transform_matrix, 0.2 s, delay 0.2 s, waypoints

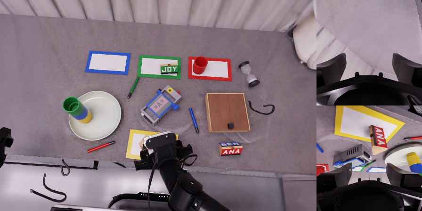R 259 -21 138, 59 29 -75, -35 93 9, 70. L 230 423 190, 67 35 -65, -71 54 -44, 79. Camera 152 -26 762, 35 1 -94, 5 -100 1
right matrix: -0.731 -0.346 0.588 0.259 -0.208 0.934 0.291 -0.021 -0.650 0.091 -0.755 0.138; gripper: 0.070
left matrix: -0.194 -0.715 0.672 0.230 -0.764 0.540 0.353 0.423 -0.615 -0.445 -0.651 0.190; gripper: 0.079

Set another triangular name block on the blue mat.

right matrix: -0.720 -0.386 0.577 0.245 -0.278 0.922 0.270 -0.005 -0.636 0.034 -0.771 0.104; gripper: 0.071
left matrix: -0.205 -0.717 0.666 0.230 -0.770 0.538 0.343 0.423 -0.605 -0.442 -0.662 0.190; gripper: 0.080
